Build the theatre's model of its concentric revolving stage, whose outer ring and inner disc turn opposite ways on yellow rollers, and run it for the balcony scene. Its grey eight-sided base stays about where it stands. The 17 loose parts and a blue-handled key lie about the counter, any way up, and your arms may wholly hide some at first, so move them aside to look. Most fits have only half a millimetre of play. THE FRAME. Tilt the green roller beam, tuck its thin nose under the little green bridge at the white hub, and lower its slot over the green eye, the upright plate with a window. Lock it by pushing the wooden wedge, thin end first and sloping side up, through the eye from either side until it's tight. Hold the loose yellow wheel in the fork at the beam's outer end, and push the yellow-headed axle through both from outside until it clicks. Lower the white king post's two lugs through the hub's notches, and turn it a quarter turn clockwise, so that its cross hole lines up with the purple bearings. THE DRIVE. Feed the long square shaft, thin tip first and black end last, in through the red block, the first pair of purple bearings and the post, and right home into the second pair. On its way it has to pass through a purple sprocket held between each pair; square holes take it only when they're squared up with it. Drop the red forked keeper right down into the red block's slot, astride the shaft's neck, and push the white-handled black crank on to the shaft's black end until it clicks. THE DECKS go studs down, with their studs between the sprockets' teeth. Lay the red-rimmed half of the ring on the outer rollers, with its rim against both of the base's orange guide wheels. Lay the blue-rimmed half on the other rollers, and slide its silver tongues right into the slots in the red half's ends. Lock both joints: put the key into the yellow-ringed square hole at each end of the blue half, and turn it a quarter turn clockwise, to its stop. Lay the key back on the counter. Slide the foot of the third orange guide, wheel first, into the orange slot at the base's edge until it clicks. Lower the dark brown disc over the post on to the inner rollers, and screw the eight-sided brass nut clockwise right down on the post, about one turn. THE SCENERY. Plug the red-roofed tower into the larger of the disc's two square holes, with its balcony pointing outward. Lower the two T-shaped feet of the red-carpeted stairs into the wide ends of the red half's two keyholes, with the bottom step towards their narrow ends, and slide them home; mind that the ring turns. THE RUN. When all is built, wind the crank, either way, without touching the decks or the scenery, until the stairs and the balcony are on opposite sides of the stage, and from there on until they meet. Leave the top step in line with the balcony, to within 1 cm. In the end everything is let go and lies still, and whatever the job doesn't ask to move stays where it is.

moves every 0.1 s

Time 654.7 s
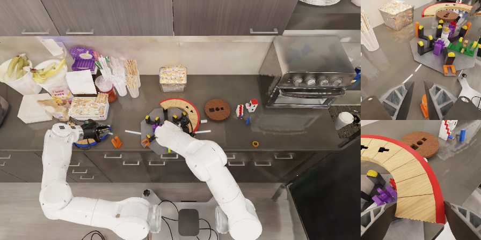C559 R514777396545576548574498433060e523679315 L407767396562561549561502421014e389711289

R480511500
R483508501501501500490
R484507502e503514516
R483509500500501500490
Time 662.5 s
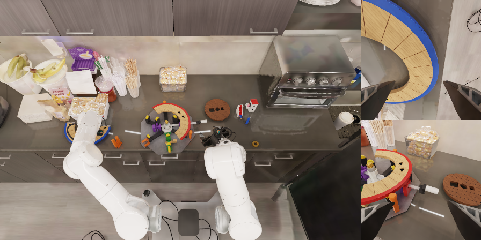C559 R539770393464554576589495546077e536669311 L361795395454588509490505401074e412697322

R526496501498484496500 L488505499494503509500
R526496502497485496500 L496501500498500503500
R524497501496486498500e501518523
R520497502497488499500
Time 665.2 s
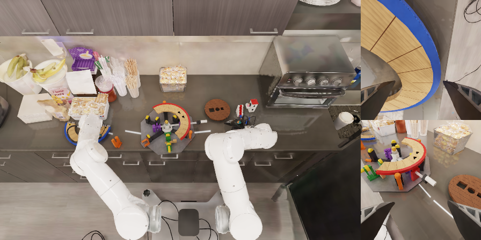C559 R555767393438561549562500578077e540682328 L354804394451587506488501401074e413705328

L495508500
L497506500
L497506500
L496506500
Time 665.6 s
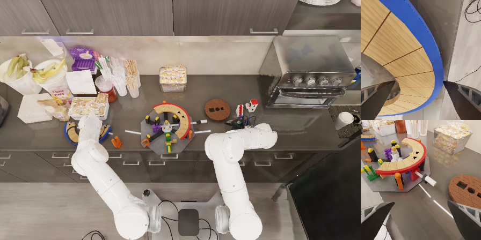C559 R555767393438561549562500578077e540682328 L353807395451587507488501401074e413707328

L496506499
L496505500
L498503500
hold
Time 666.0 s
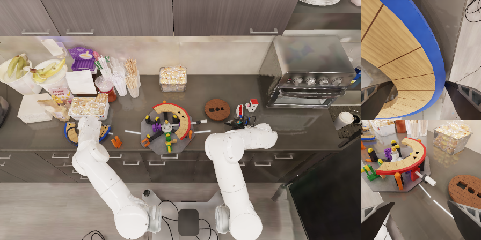C559 R555767393438561549562500578077e540682328 L352808394451587506488501401074e413709329

hold
hold
L500501500499500499460
L500500500499500500460
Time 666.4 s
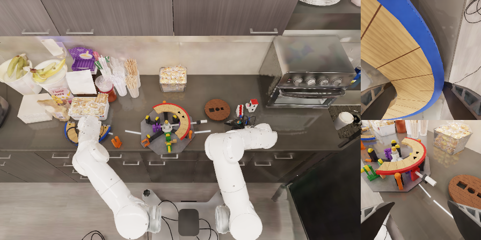C559 R555767393438561549562500578077e540682328 L352809394451587506488500401060e413709329

L499500500500500500460
L500500500500501500460
L500500500500500500460
L499500499500500500460
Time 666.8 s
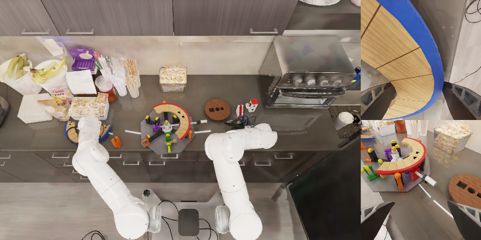C559 R555767393438561549562500578077e540682328 L352809394451587506488500401060e413708329

L499499500
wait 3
L500485499
L500470499
L506464494500501500490
L512466487500503500490
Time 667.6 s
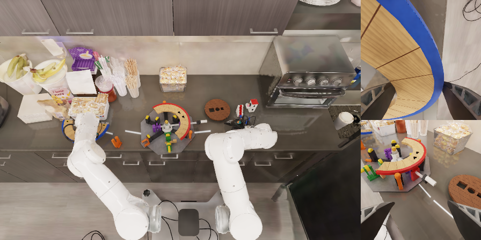C559 R555767393438561549562500578077e540682328 L353796393451587507486500401060e412700324

L520469477500505499490
L527471470499506498490
L532475468499507498490
L534476468500507499490
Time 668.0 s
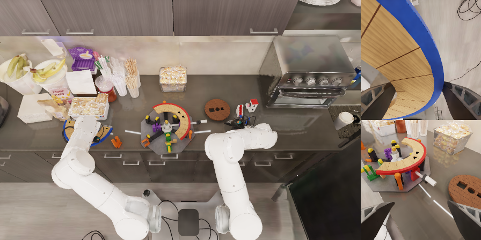C559 R555767393438561549562500578077e540682328 L363784381453587511478501402060e410684309

L532482472500507499490
L529486477499507499490
L526488480499506499490
L527488482500506500490e501488473
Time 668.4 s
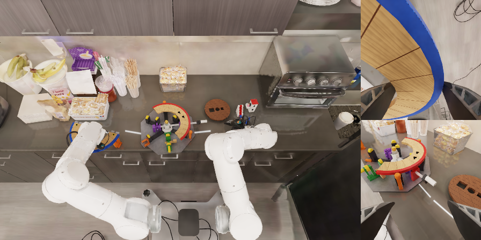C559 R555767393438561549562500578077e540682328 L374777371455588515469500405060e411675296

L529489482500507500490e502489473
L528492483500507499490
L529493486500506500490
L533494489500507500490
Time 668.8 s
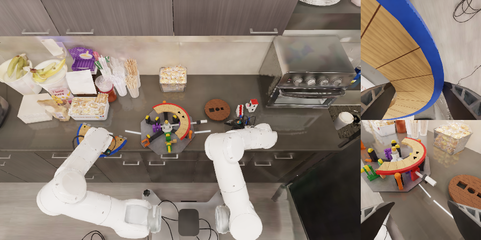C559 R555767393438561549562500578077e540682328 L386774365457588519461501408060e413671287

L534495490500507500490
L534496494500507500490
L536497497500508500490
L535497498501507500490
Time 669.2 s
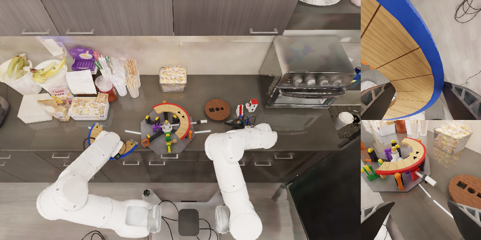C559 R555767393438561549562500578077e540682328 L400772362459588524451501413060e416668283

L534499501500507500490
L535500505500507501490
L533500506500507501490e500501509
L533502509500507500490e500502513
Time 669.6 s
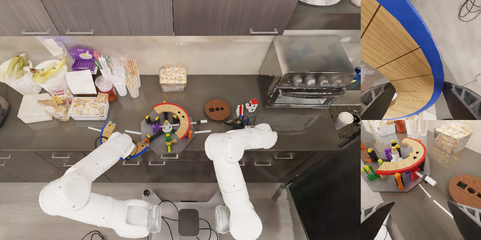C559 R555767393438561549562500578077e540682328 L414772364461588528443501418060e417668286

L533504514501507500490
L532503514500507501490
L531504516500507501490
L529504520501507501490
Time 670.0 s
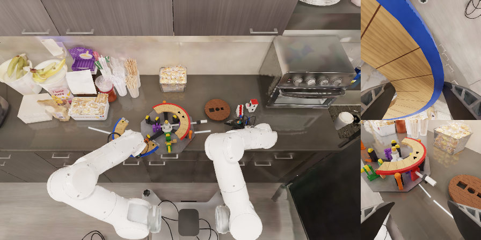C559 R555767393438561549562500578077e540682328 L426774369463588531436501423060e420667293

L527505520501506500490
L526505522501506500490
L526506524501506501490
L525507524501506501490
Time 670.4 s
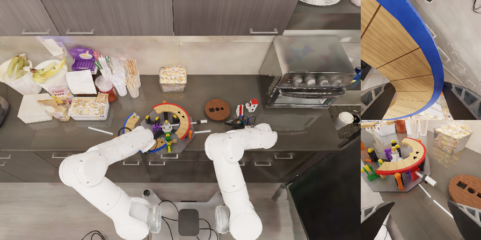C559 R555767393438561549562500578077e540682328 L438777379466587536429501430060e426669305

L524508524501505500490e511508526
L523509525501505500490
L521508524501505501490
L514505515500503501490
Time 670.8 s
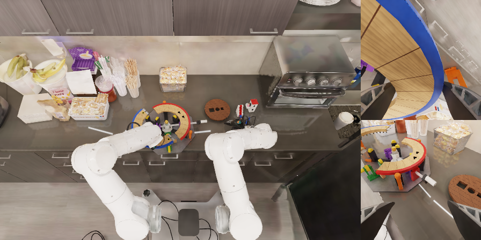C559 R555767393438561549562500578077e540682328 L446780388467586539424501435060e431672315

L511504513500503500490
L511505513
L512505513501503500490
L510504510
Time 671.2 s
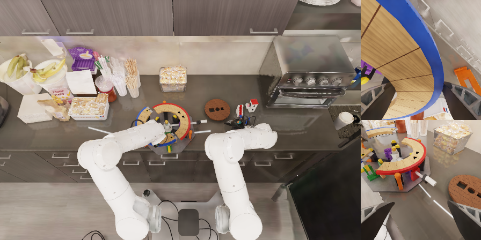C559 R555767393438561549562500578077e540682328 L450782393469586540422501437060e434673319

L508503508
L507502507500502500490
L507502506
L506502506
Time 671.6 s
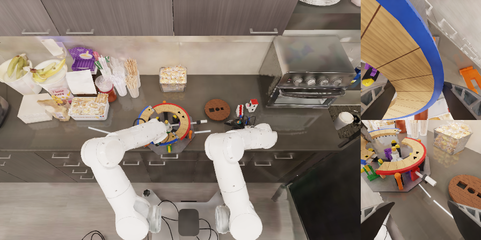C559 R555767393438561549562500578077e540682328 L452783396469586540421500438060e436674321

L506502506501501500490
L506502506
L505501504
L503500502
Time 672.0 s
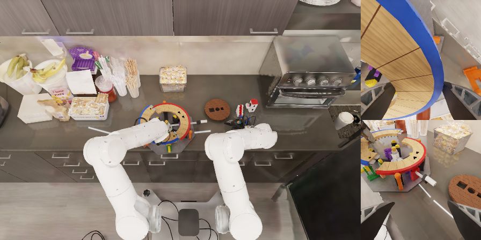C559 R555767393438561549562500578077e540682328 L453784397469586541421501439060e437675322

L502499500
L502499500
hold
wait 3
L500503500
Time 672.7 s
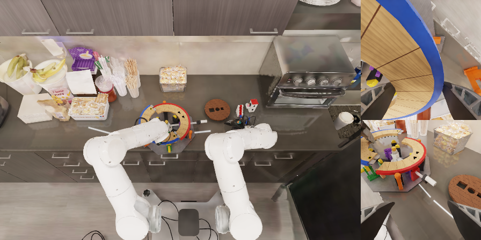C559 R555767393438561549562500578077e540682328 L454784397469586541421501439060e437675323

L500506500499501500490
L499507499
L498506500
L498507499
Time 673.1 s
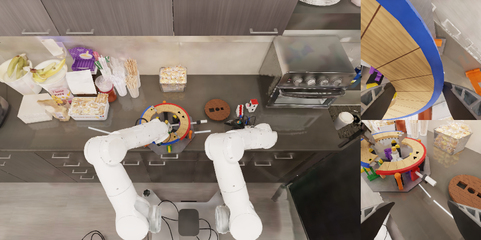C559 R555767393438561549562500578077e540682328 L454786397470586541420501440060e437676323

L498507499
L498507499
L497508499499500500490
L497507499
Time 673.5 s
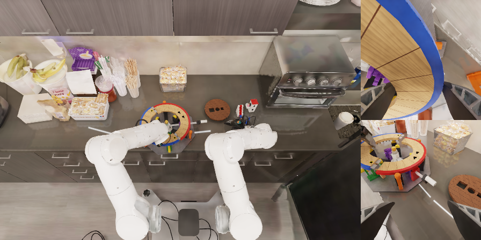C559 R555767393438561549562500578077e540682328 L454789397470586541420501440060e438677325

L498507499
L498508500499500499490
L498506499
L497504500
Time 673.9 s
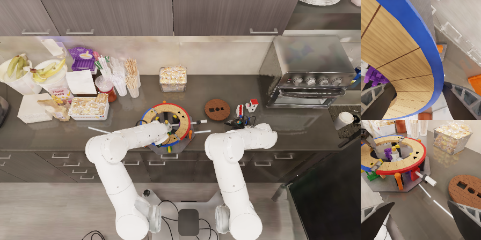C559 R555767393438561549562500578077e540682328 L454791397471587540420501440060e437678326

L498505500
L497506500
L497506500
L498504500
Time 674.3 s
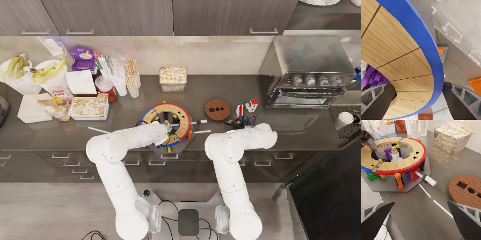C559 R555767393438561549562500578077e540682328 L454793397471587540420501440060e437679326

L498502500
L498501500
L498501500
L498501500
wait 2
L499500499500500500514
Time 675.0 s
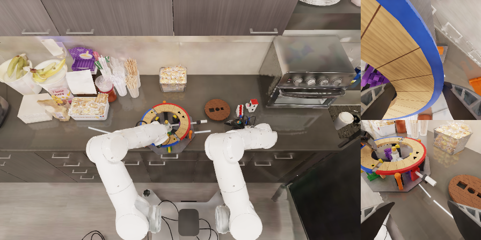C559 R555767393438561549562500578077e540682328 L454793397471587540420501440060e437679327

L499500499500500500509
L500500499499500500507
hold
hold
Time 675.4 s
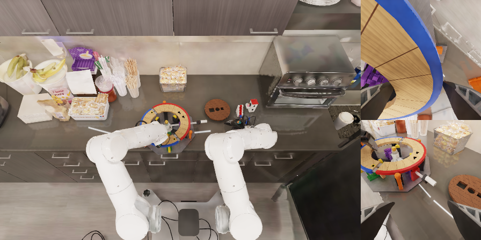C559 R555767393438561549562500578077e540682328 L453793397471587539420501440068e437679327

hold
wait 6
L500500500501500500460
L500500500501500500460
L500501500500500500460
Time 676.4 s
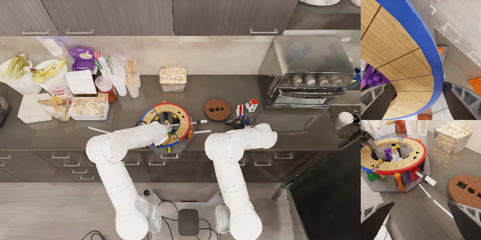C559 R555767393438561549562500578077e540682328 L454793397471587540420501440060e437679326

L499500500500500500460
L499500500500500500460
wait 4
L501500502
L503500503
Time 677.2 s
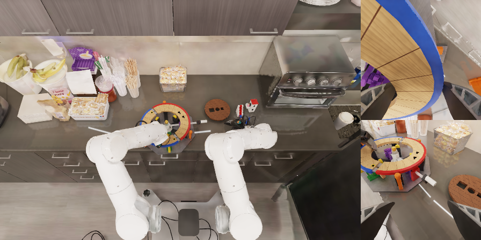C559 R555767393438561549562500578077e540682328 L454793397471587540420501440060e437679327

L504500503
L505500502
L505500503
L505500503
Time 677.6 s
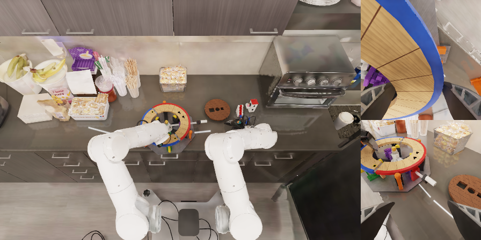C559 R555767393438561549562500578077e540682328 L455793398471587540420501440060e438680327

L504500502
L503500501
L502500500
L502500500
hold
L502500501499500500514
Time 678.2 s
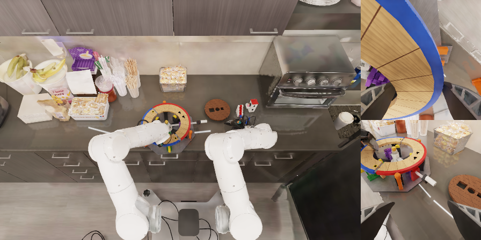C559 R555767393438561549562500578077e540682328 L456793398471587539420501440060e439680328

L502500502499500500506
L503500502
L504500502
L504500503
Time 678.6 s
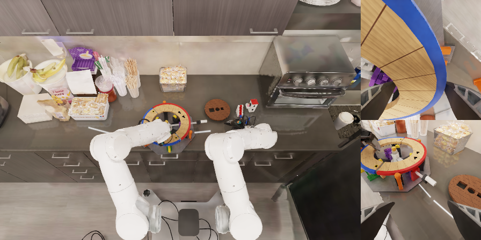C559 R555767393438561549562500578077e540682328 L457793399471587539420500440066e440680328

L504500503
L503501502
L503501502
L503500502
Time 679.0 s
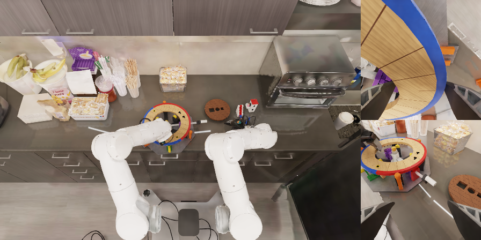C559 R555767393438561549562500578077e540682328 L458793400471587539420500440066e441681329

L503500502
L502500501
L502500501
L502500501
L502500500
L502500500
L502500500
L502500501
L500500500
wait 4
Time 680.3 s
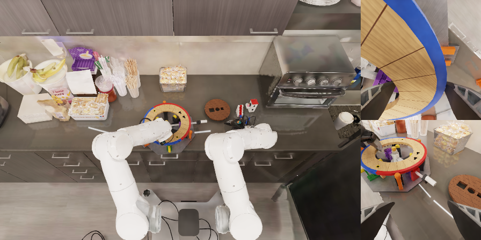C559 R555767393438561549562500578077e540682328 L458793400471587539420500440066e441681329

R508505505497507499460 L500496498
R517509509493514497460 L500491496
R519512510493516496469 L501480495
R519512510494516497488 L503473493
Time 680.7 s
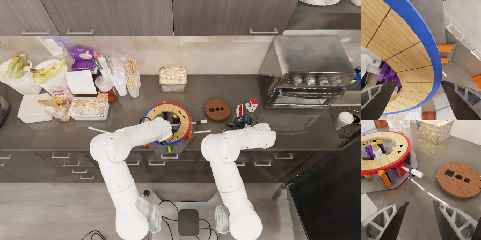C559 R562771397451568555576503564034e536684328 L459787399471587539420500440066e440678326

R519512510494516498500 L496475494500495498500
R520512510494516497500e486512503 L488481495501492496500
R520512511495516497500e486513503 L479487497502488494500
R520513512496517497500 L472493497501485492500
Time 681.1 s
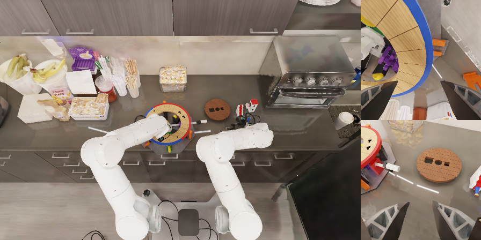C559 R570776402468574560590505542032e532688329 L455780397474589537428508431066e434675321

R521513512496517498500 L469496497501484491500
R521513512496516498500 L470495498502483491500
R521513513497517498500 L473496498503484491500
R521513513498517498500 L474496498503485491500
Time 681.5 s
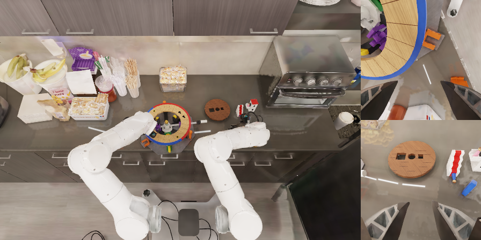C559 R581781407486577562599504517032e531691331 L444778397478591535448519417066e424677316

R520514513499516498500 L475497496502485491500
R520514513499517498500e509497503 L475498496502485491500
R519514512499517499500e513493502 L476498497502485491500
R517511513501517500500 L476499496502485490500
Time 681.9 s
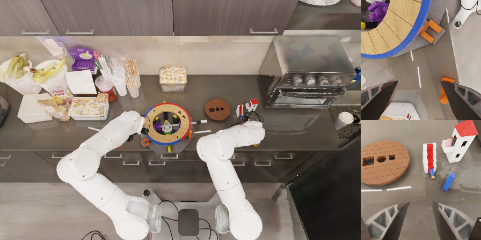C559 R590786412505578563600501490032e534691332 L435777396484593533470528409066e415680310

R517512512501517499500 L477499496503485490500e475514484
R516514510501517499500e514498504 L477500495502484490500
R517513511502517499500e519495504 L479501494502485490500
R516510512503517500500 L479502494502485490500
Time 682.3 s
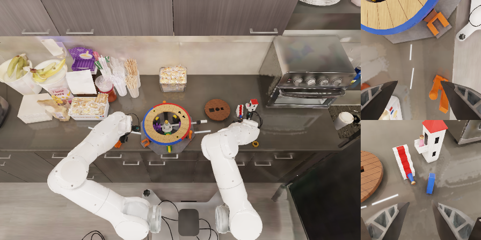C559 R599791417524576561593499464032e538691334 L426776394491593534495534406066e405686303

R516511512503517499500 L481503494502485490500
R516513511503517499500e515507508 L481503494502485490500
R508509506502509500500e517499504 L481504493502485490500
R500504502 L482505493501485489500
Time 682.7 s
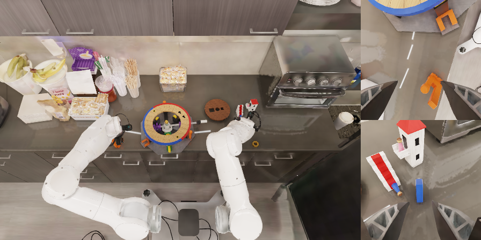C559 R604795420535573558586500448032e543693336 L419777393497593536521536409066e398692296

L484506493501486489500
L483506493502485490500
Re511493499 L485508493501485489500
Re513492499 L488509492501486489500
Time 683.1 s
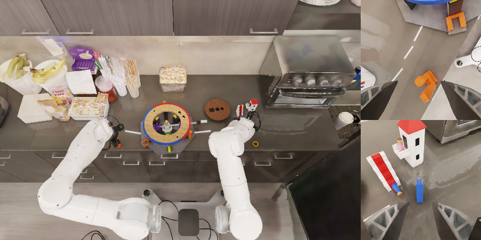C559 R604795420535573558586500448032e545692336 L413779390504592539545533417066e392701290

L486509492501486489500
L489510492500486489500
L490512492500486489500
L491512492500486488500
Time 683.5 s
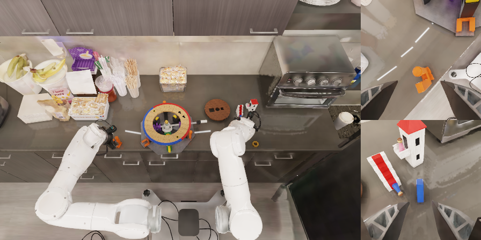C559 R604795420535573558586500448032e546691336 L408783387510590541566525429066e388712283

Re512494499 L493513492500487488500
Re512493499 L494512493500487489500
L495513493499488490500
L495512493499490492500
